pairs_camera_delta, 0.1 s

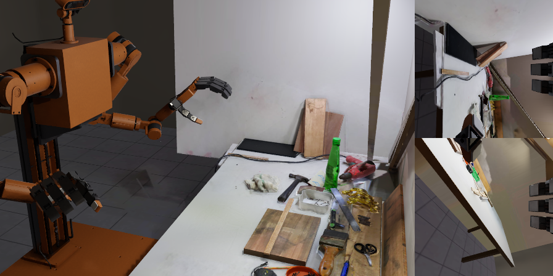R -377 224 1464, 74 67 -5, 35 -32 88, 114, tips -129 -30 147, -226 -162 112, -204 -195 108, -176 -221 95. L -1 -113 2169, 56 82 10, 76 -56 33, 121, tips -132 37 143, -216 178 107, -191 209 105, -161 233 94. Base. Camera 861, 0 -94 -34

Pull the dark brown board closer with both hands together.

R: rotation rx=+0.0 ry=-0.1 rz=+0.0 index index_x=+0 index_y=+0 index_z=+0 middle middle_x=+1 middle_y=+0 middle_z=+1 ring ring_x=+0 ring_y=+0 ring_z=+0 | L: position x=+0 y=+0 z=+0 rotation rx=+0.0 ry=+0.1 rz=-0.1 thumb thumb_x=+0 thumb_y=+0 thumb_z=+0 index index_x=+0 index_y=+0 index_z=+0 middle middle_x=+1 middle_y=+0 middle_z=+1 ring ring_x=+1 ring_y=-1 ring_z=+1 | base forward=+10 left=-3 turn_left=+0.0
